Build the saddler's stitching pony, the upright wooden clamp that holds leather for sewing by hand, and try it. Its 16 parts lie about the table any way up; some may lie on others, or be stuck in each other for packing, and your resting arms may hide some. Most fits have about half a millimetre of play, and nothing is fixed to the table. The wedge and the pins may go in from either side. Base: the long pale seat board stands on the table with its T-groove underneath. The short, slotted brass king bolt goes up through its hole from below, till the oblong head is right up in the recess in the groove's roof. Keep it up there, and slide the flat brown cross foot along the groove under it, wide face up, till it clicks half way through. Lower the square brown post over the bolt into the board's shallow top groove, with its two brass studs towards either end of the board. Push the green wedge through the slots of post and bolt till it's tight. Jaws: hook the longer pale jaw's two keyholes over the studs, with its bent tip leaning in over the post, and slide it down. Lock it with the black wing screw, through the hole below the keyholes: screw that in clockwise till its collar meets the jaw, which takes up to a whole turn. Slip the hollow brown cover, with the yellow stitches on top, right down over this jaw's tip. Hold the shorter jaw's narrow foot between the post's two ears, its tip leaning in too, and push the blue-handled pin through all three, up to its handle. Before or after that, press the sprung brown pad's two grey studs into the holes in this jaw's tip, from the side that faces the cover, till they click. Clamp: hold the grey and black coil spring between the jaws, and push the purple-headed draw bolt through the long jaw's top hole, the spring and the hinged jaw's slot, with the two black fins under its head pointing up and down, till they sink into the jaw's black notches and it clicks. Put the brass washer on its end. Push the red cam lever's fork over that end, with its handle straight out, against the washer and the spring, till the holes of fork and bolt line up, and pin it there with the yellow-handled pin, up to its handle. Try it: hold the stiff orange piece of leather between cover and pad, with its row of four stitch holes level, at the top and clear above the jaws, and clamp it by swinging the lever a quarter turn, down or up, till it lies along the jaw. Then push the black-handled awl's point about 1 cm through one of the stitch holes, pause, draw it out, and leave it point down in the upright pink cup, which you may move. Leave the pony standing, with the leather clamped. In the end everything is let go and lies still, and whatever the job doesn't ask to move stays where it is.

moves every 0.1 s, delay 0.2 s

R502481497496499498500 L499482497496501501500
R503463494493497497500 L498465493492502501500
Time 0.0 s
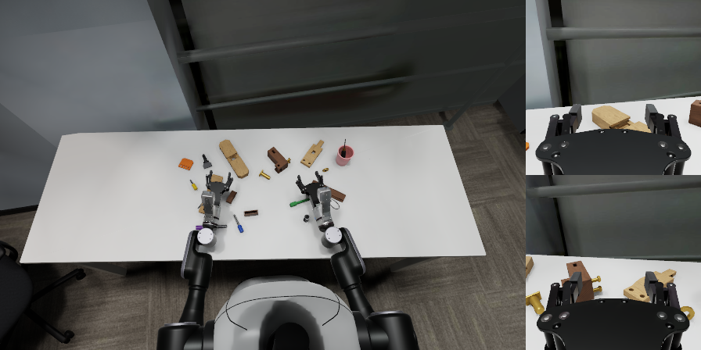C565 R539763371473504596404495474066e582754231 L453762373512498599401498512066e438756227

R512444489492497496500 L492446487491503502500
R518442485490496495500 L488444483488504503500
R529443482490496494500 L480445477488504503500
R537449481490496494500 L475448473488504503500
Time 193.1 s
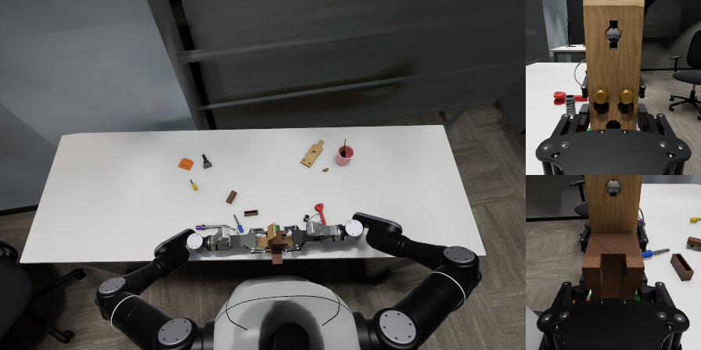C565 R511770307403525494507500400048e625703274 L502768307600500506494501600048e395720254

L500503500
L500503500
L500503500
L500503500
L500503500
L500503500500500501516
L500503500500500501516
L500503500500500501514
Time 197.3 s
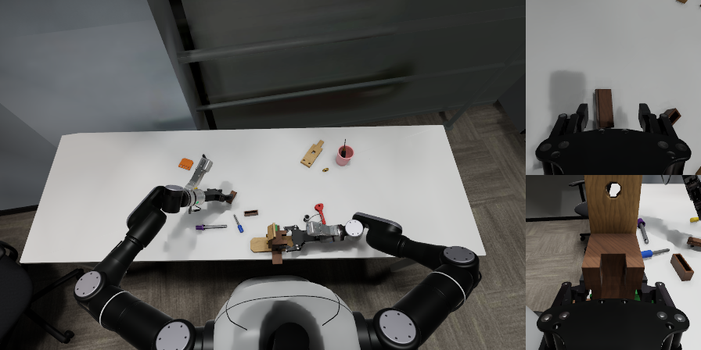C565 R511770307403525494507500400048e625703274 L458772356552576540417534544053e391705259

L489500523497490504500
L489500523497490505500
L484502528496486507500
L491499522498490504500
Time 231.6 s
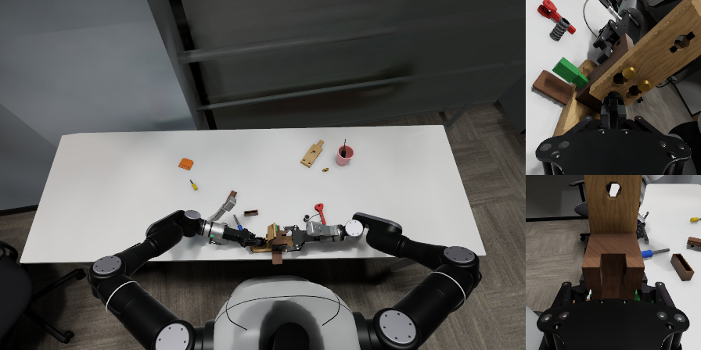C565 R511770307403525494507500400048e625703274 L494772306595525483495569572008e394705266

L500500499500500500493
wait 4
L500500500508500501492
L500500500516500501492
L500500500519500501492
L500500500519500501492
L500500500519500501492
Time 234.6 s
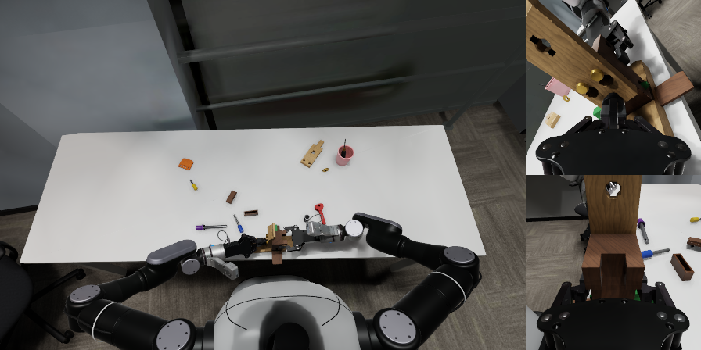C565 R511770307403525494507500400048e625703274 L495772306592524530496429570008e386704247

Le500503496
hold
hold
hold
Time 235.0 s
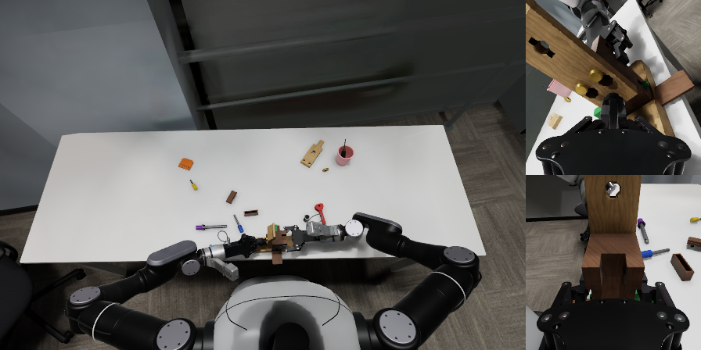C565 R511770307403525494507500400048e625703274 L495772306592524530496429570008e386705246

L500501500500499500540
L500501500500500500540
L500499499500500499536
L500499501500500500516
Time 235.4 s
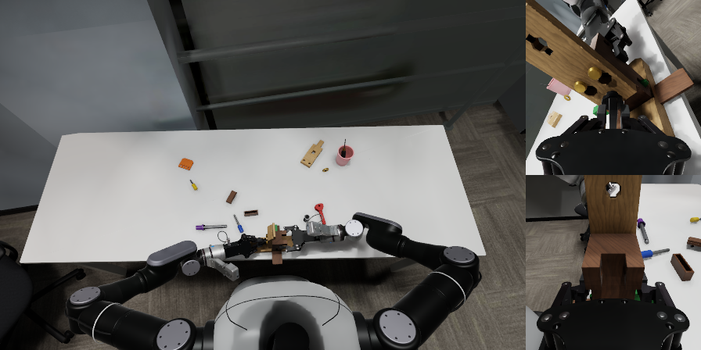C565 R511770307403525494507500400048e625703274 L495772306592525530496429570040e386705246

L500500500500500500505
hold
hold
hold
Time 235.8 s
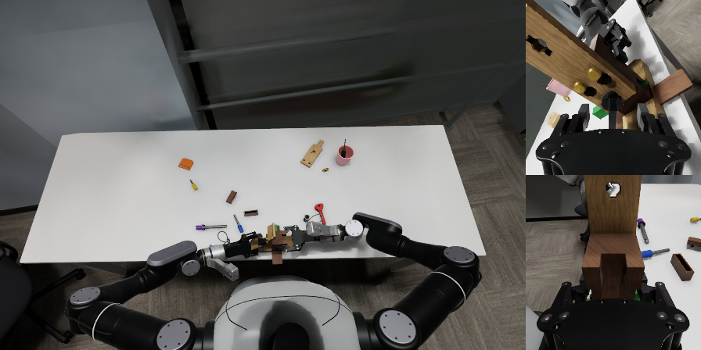C565 R511770307403525494507500400048e625703274 L495772306592524530496429570050e386705246

L500499500492500500500
L500499500483500499500
L500498501481500498500
L500499501482500499500
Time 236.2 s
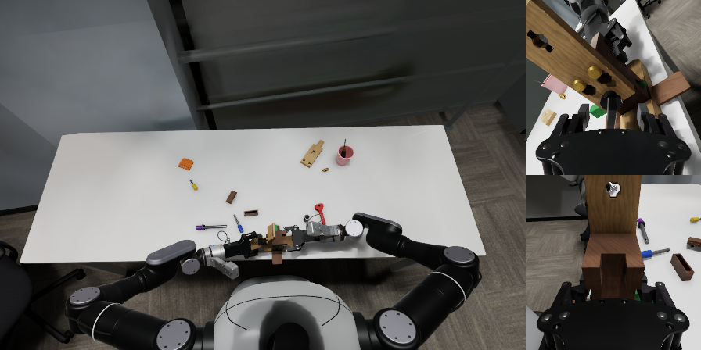C565 R511770307403525494507500400048e625703274 L495772306592527527495438578051e386705247

L500500501482500499500
L500500502481500499500
L500501502481500500500
L500500501481500500500
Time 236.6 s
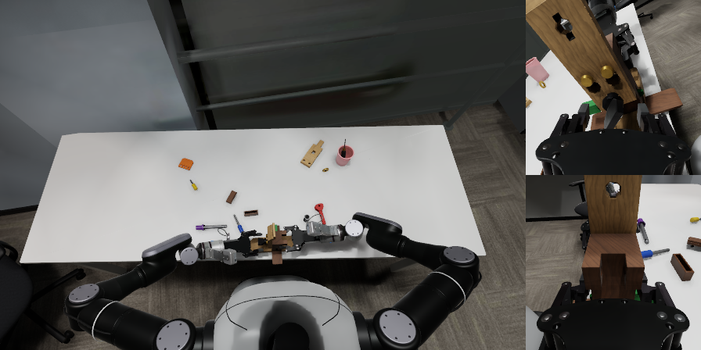C565 R511770307403525494507500400048e625703274 L494772306593532518494466594051e386703249

L500500501481500499500
L500500501481500499500
L500501501481500499500
L501500501482500499500
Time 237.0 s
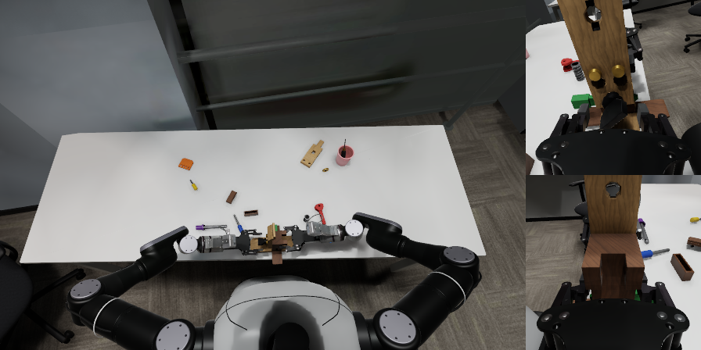C565 R511770307403525494507500400048e625703274 L494772306594534510493490599051e387703252

L501501502482500500500
L501500502481500500500e505507507
L500499502481500499500e505508506
L501500501481500498500
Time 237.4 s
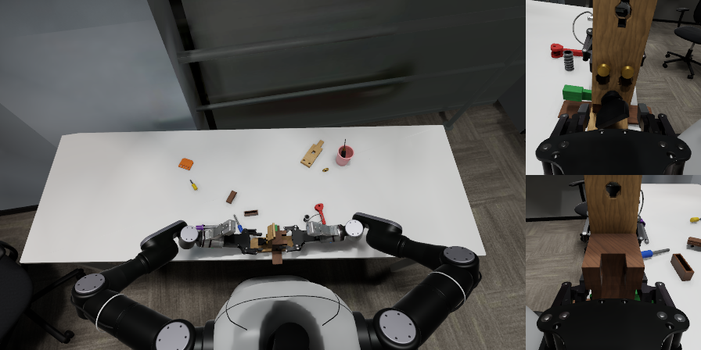C565 R511770307403525494507500400048e625703274 L494772306594534500493518598051e389704255

L501501501481500499500
L501501501481500500500
L500500501481500499500
L500500501481500499500
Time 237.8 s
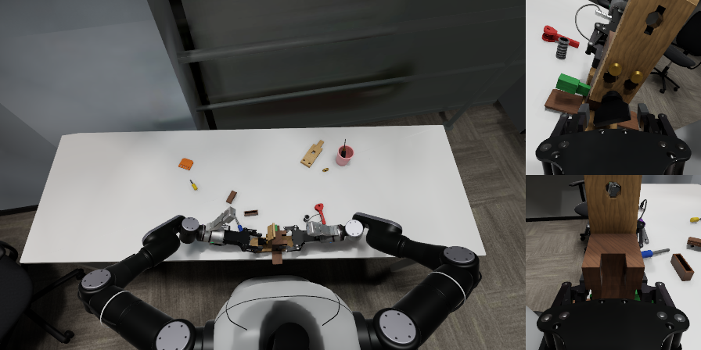C565 R511770307403525494507500400048e625703274 L494772306595530490494548587051e391707259

L500501501481500500500
L501501500481500500500
L501501500489500499460
L501501500497500500460
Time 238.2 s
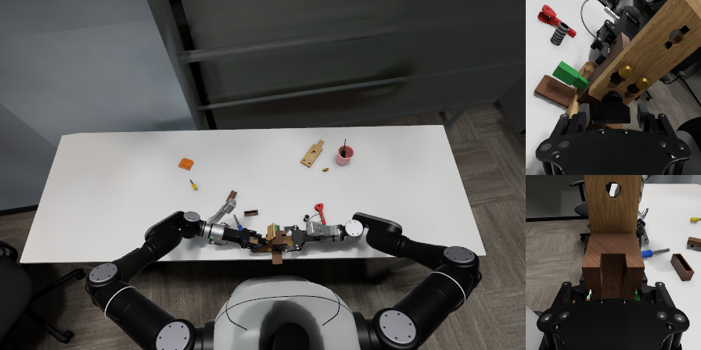C565 R511770307403525494507500400048e625703274 L494772306595525483494569572045e393708262

L500501500500500500460
L500501500500500500463
L500501500500500500463
L500501500500500500463
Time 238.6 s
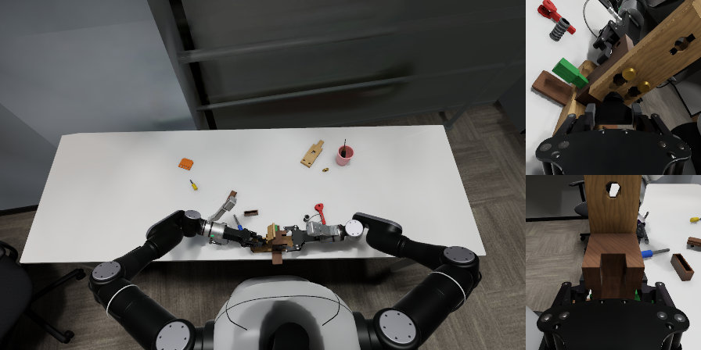C565 R511770307403525494507500400048e625703274 L494772306595525483495570571038e394708263

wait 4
L500501500508500501490
L501501500516500501490
L500501499519500502490
L500500499519500502490
L501500499519500501490
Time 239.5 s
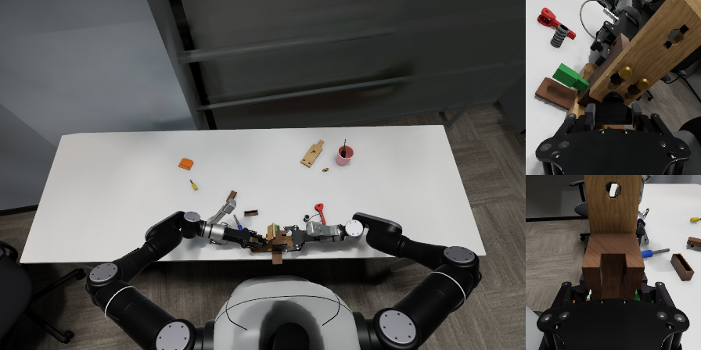C565 R511770307403525494507500400048e625703274 L495772306595528488494555583038e392707261

L500501499519500501490
L500501499519500501490
L500501499519500501490
L500501499519500501490
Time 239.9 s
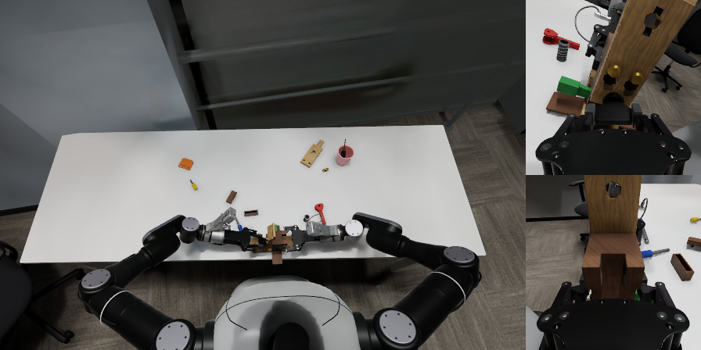C565 R511770307403525494507500400048e625703274 L495772306595533497494526596038e389706256

L500501499519500501490
L500501499518499502490
L500501499518499502490
L500501499519500501490e496503487
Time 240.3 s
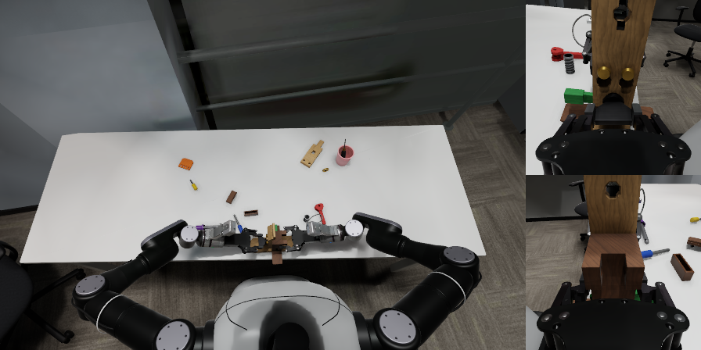C565 R511770307403525494507500400048e625703274 L495772306594534506494501600038e388705253

L500501499519500501490e497504488
L500501499518500501490
L500501499518500501490
L500501499519500501490
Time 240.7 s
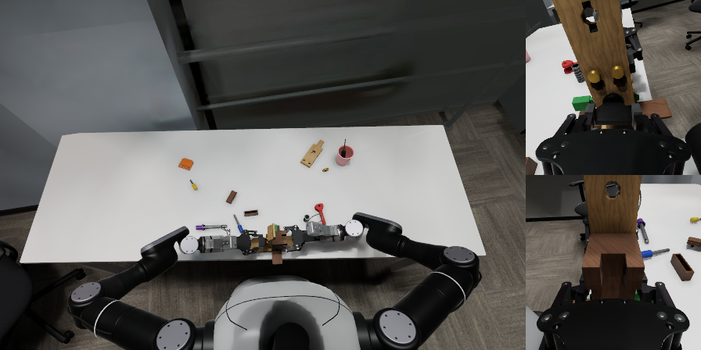C565 R511770307403525494507500400048e625703274 L495772306593533515494473596038e386705249

L500501499519500501490
L500501499518500501490
L500501499518500501490
L500501499519500501490
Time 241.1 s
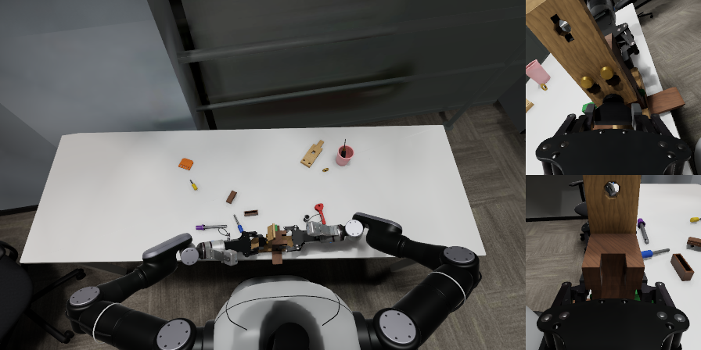C565 R511770307403525494507500400048e625703274 L495772306593529524495447585038e386706246

L500501499519500502490
L500501499510500501490
hold
hold
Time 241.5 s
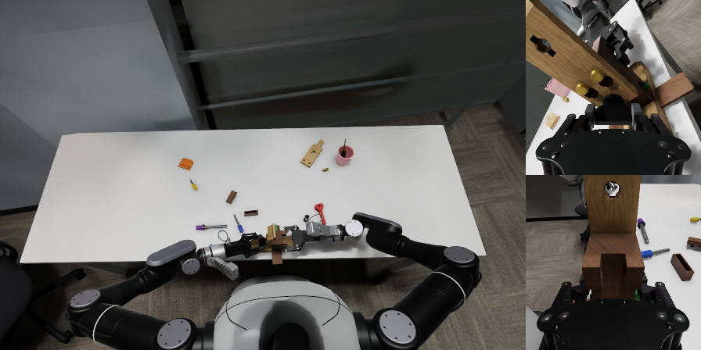C565 R511770307403525494507500400048e625703274 L495772306592524530496429570038e386707245

hold
L500501500500500501514
L500501500500500501514
L500501500500500500512
hold
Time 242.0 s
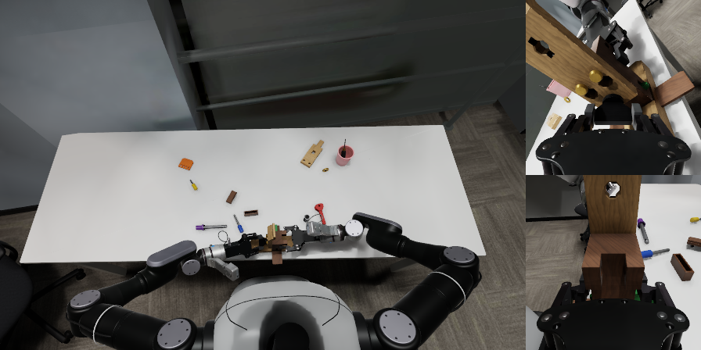C565 R511770307403525494507500400048e625703274 L495772306592525530496429570049e386707244

hold
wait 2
L500499500492500500500
L500499500484500499500
L500497501482500499500
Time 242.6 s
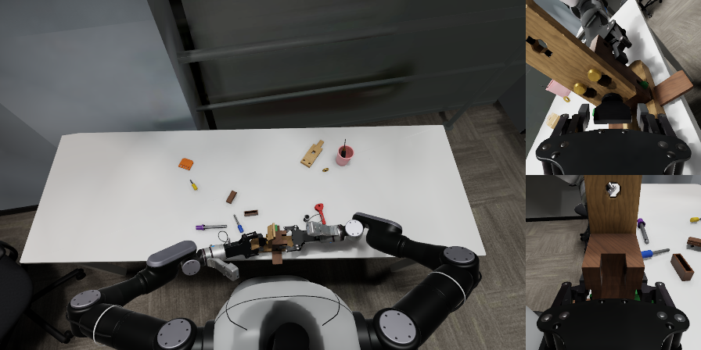C565 R511770307403525494507500400048e625703274 L495772306592527528496435576050e386707245

L500499502481500499500
L500499502481499499500
L499499502482499499500
L499500502482500499500
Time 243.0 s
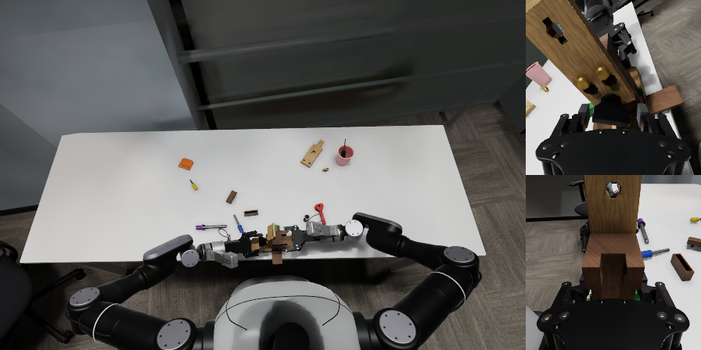C565 R511770307403525494507500400048e625703274 L495772306593531520494459591050e386706247

L500500503481500500500
L500500502481500500500
L500499502482500499500
L499500502482499499500
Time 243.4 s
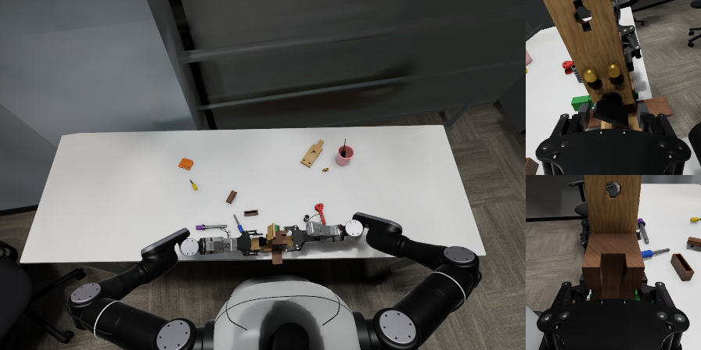C565 R511770307403525494507500400048e625703274 L495772306593534512494483598050e387706249

L500500502481499499500
L500499502481500499500
L500499503481500499500
L500499504482500499500e505508506
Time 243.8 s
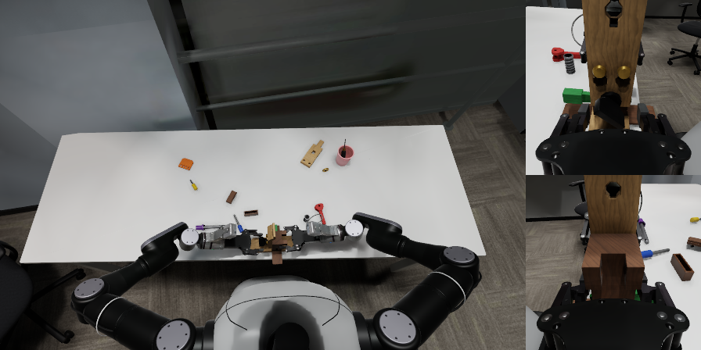C565 R511770307403525494507500400048e625703274 L495772305594534502493512599050e388706253

L500500503482500499500e506509506
L501500502481499499500
L500500501481499499500
L500499502482500499500
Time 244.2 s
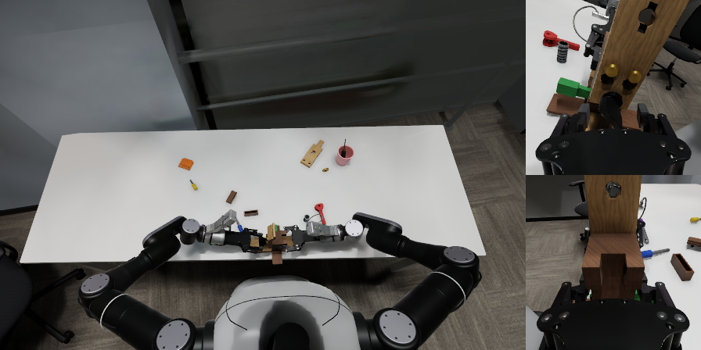C565 R511770307403525494507500400048e625703274 L495773306595531492494542590050e391709257

L500500502481500499500
L501500502481499499500
L500501501481499500500
L500500501489500500460
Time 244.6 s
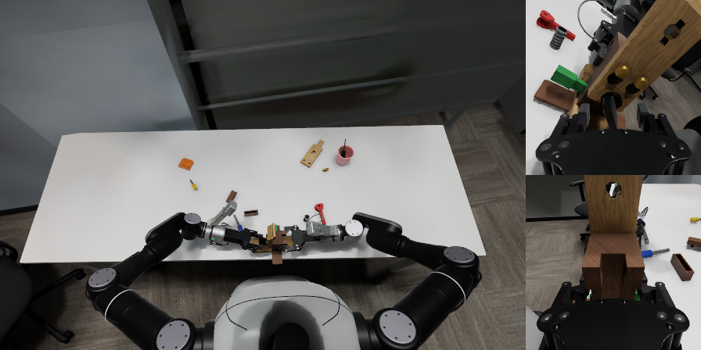C565 R511770307403525494507500400048e625703274 L495772306595526485494566575050e393711260

L500500502497500500460
L500500501500500500461
L499500501500500500480
L500500501500500500493
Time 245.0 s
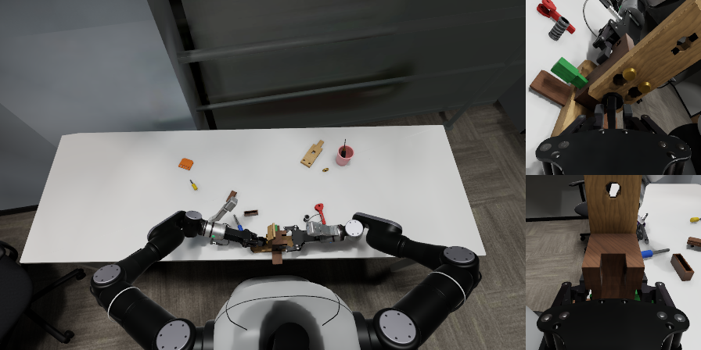C565 R511770307403525494507500400048e625703274 L495772306595525483494570571008e394711261

L500500501500500500493
L500500500500500500493
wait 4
L500500500508500500493
L500500501516500501493
L500500500519500501493
L500500500519500501493
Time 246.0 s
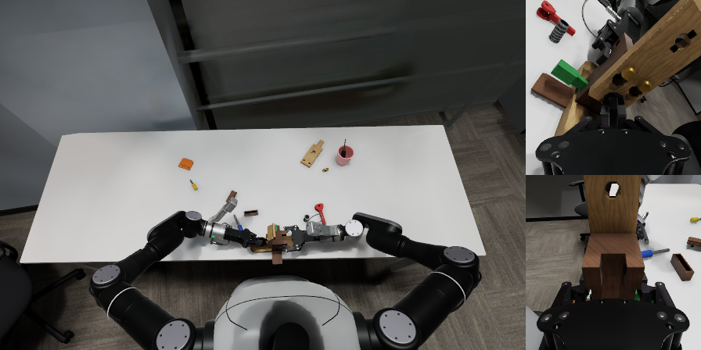C565 R511770307403525494507500400048e625703274 L495772306595527486494562578008e393711260

L500500500519500501492
L500500500519500501492
L500500500519500501492
L500500500518500501492
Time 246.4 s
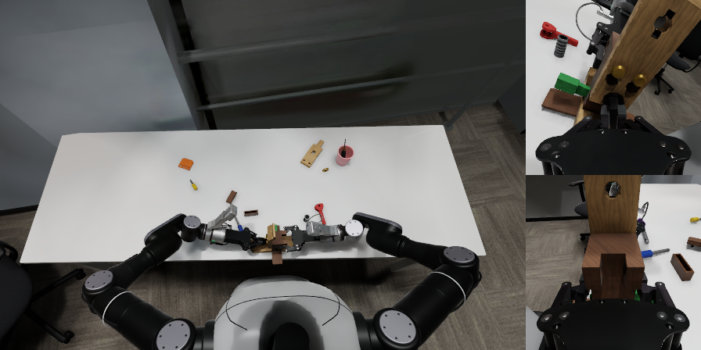C565 R511770307403525494507500400048e625703274 L495772306595532495494534594008e390709256

L500500500518499501492
L500500500519499501492
L500500500519500501492
L500500500518500501492
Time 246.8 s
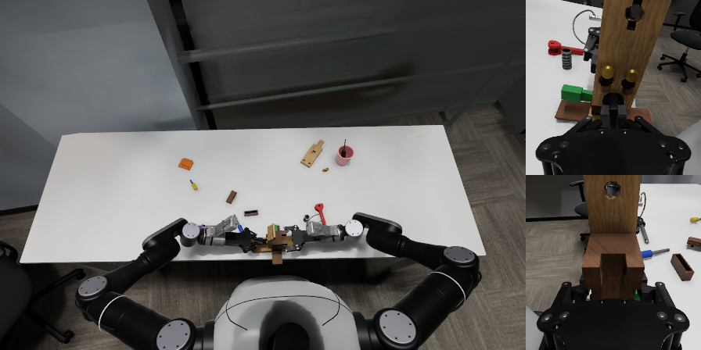C565 R511770307403525494507500400048e625703274 L496772306594534504493507600008e388707252

L500500500518500500492
L500500500518500500492e497503488
L500500500518500501492e497503488
L500500500519499501492
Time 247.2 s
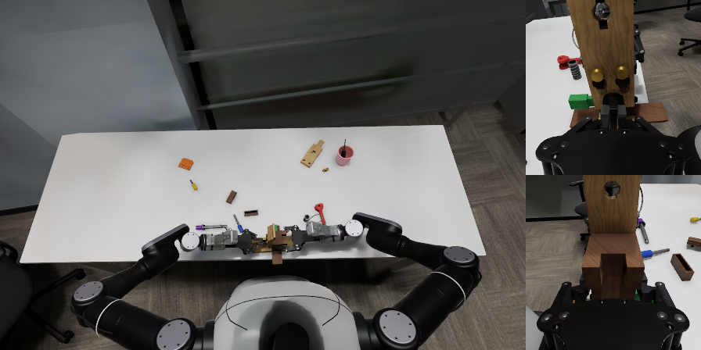C565 R511770307403525494507500400048e625703274 L496772307593534511494483598008e387707249

L500500500519499501492
L500500500518500501492
L500500500518500501492
L500500500518500500492
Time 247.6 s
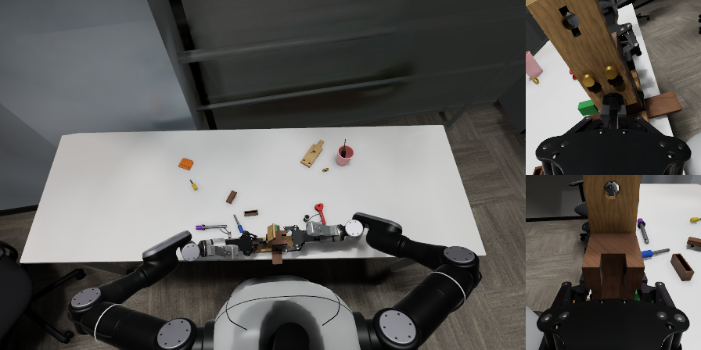C565 R511770307403525494507500400048e625703274 L496772307593531521495456590008e386708245

L500500500518500500492
L500500500518500501492
L500500500519500501492
L500500500519500501493
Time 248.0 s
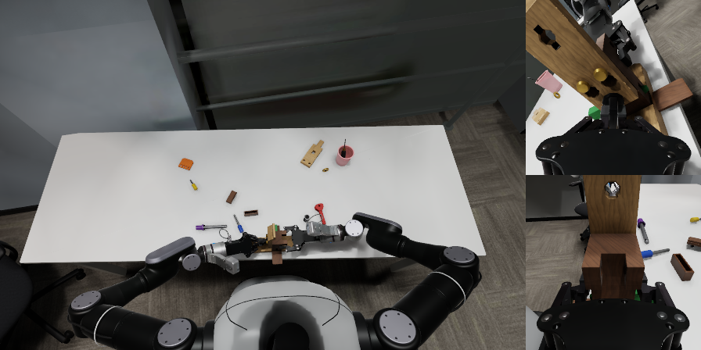C565 R511770307403525494507500400048e625703274 L496772307592526528496433574008e386709244

L500500500510500500492
hold
hold
hold
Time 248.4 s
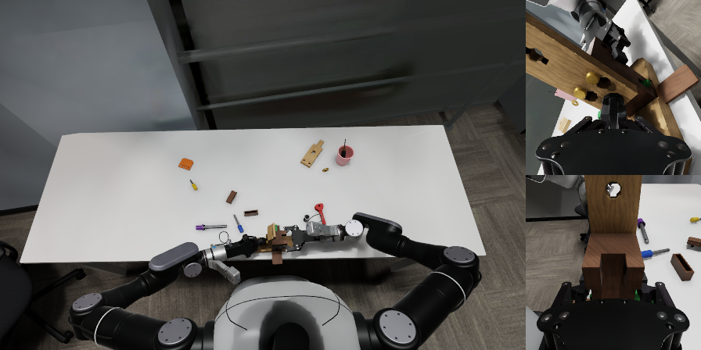C565 R511770307403525494507500400048e625703274 L496772307592522532497422563008e386710243

L500500500500499500540
L500500500500499500540
L500500500500500500537
L500499500500500500517
L500500500500500500505
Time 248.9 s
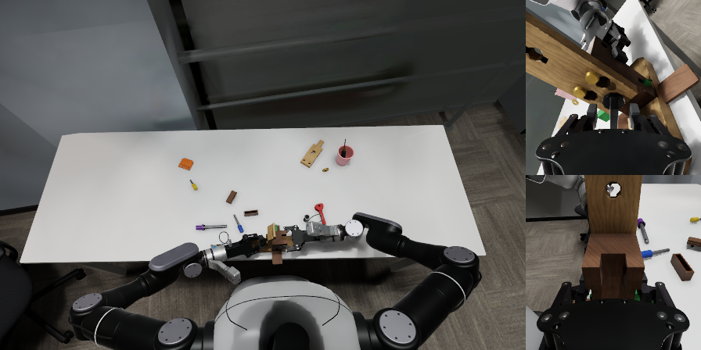C565 R511770307403525494507500400048e625703274 L496772307592522532496422563046e386710243

hold
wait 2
L500500500492500500500
L500500500484500499500
L500498500482500499500
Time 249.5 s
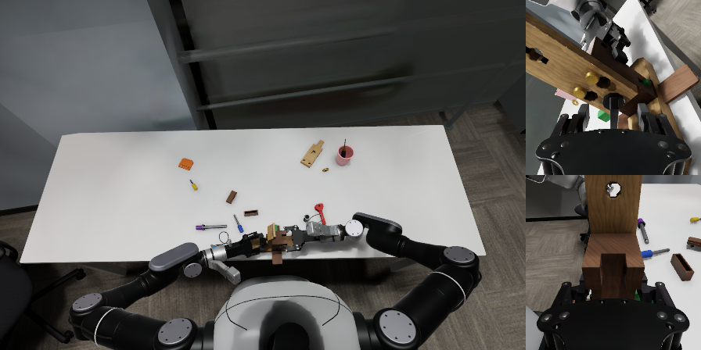C565 R511770307403525494507500400048e625703274 L496772307592524531496428569051e386709243

L500499500481500499500
L500499500481500499500
L500500500481500499500
L500501501481500499500
